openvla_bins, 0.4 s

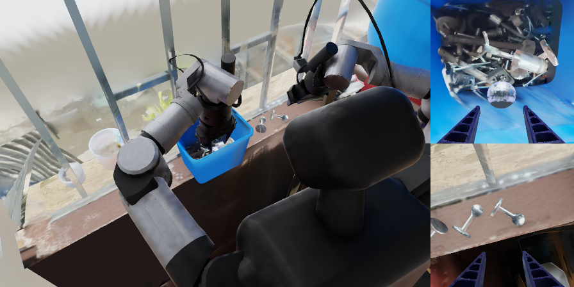R 276 -144 1055, -23 17 96, 94 -23 27, 40. L 6 4 934, 1 50 86, 85 -46 26, 48. Camera 884, 0 -63 -78

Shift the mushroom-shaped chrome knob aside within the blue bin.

128 128 128 128 128 128 100 128 134 139 128 128 128 120
